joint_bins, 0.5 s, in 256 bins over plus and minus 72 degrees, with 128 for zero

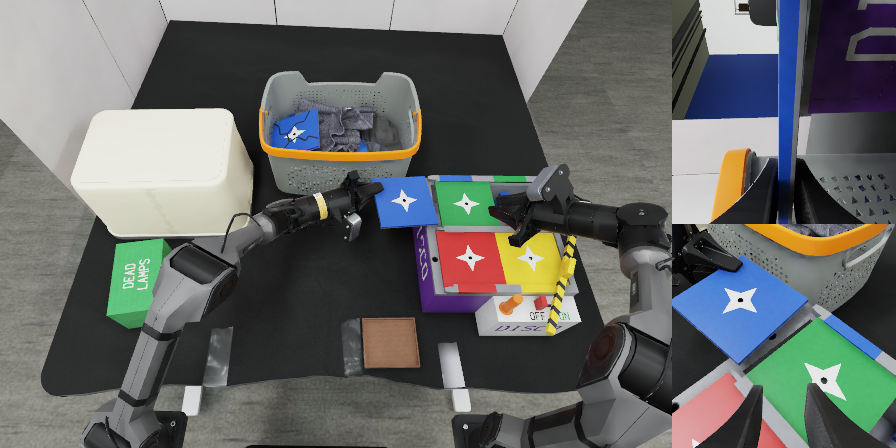R joints -30 97 -74 58 70 -99, 397 -328 237, 54 62 -57, 75 -66 -1, 22. L joints -27 144 -102 56 -48 48, 495 -112 145, 39 -92 -7, -1 7 -100, 7. Camera -4 -7 857, 50 -2 -87, 1 -100 2

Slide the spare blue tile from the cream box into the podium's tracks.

128 128 128 128 128 128 55 128 131 129 124 126 133 0
